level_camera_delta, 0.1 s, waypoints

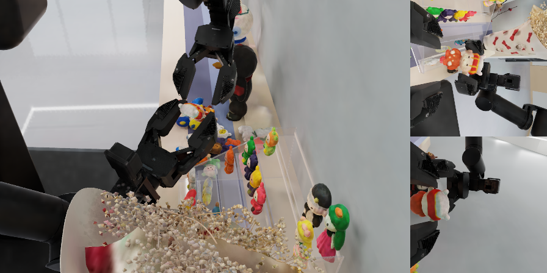R -14 469 616, 52 -37 77, 84 5 -55, 55. L -11 483 669, -25 52 -82, -96 -3 27, 55. Camera 681, 0 66 75, 100 0 0

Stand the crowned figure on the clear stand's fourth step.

R526510434516536505493 L481545558530522477501
